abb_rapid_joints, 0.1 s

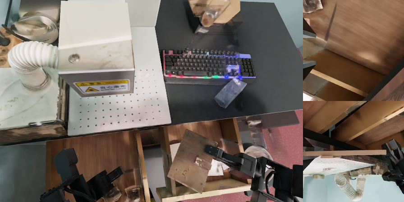R joints 141 -83 -52 -128 60 15 -46, 101 -223 45, 55 77 -32, 26 20 94, 7. L joints 57 23 -4 -140 92 43 50, 67 88 -43, 12 -45 -88, 44 -77 46, 39. Camera 157 28 497, 28 -17 -95, -14 -98 14
T_ROB_R: MoveAbsJ [140.9,-83.3,-52.0,-128.2,59.9,14.5,-45.6], vmax, fine, tool0;
T_ROB_R: g_MoveTo 6.8;
T_ROB_L: MoveAbsJ [57.3,22.7,-3.7,-139.6,92.0,43.1,49.8], vmax, fine, tool0;
T_ROB_L: g_MoveTo 39.0;

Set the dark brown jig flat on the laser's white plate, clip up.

T_ROB_R: MoveAbsJ [138.6,-83.7,-56.3,-126.2,62.0,7.1,-44.7], vmax, fine, tool0;
T_ROB_R: g_MoveTo 0.0;
T_ROB_L: g_MoveTo 39.8;
